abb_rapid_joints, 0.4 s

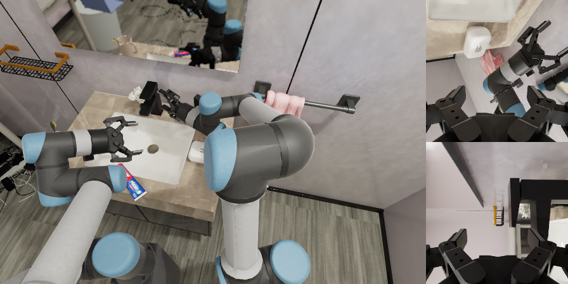R joints -166 -65 100 -35 47 -90, 589 207 207, 54 84 0, 1 0 -100, 85. L joints -173 -116 144 -156 -140 -103, 341 235 282, 49 -72 -50, 85 25 47, 85. Camera -104 -26 945, 55 1 -83, 4 -100 1
T_ROB_R: MoveAbsJ [-166.0,-65.0,99.7,-34.8,46.7,-90.3], vmax, fine, tool0;
T_ROB_R: g_MoveTo 84.9;
T_ROB_L: MoveAbsJ [-172.8,-116.0,143.7,-156.2,-140.4,-103.3], vmax, fine, tool0;
T_ROB_L: g_MoveTo 84.9;

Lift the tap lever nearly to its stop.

T_ROB_R: MoveAbsJ [-161.8,-62.9,97.2,-34.0,53.4,-90.1], vmax, fine, tool0;
T_ROB_R: g_MoveTo 85.0;
T_ROB_L: g_MoveTo 85.0;
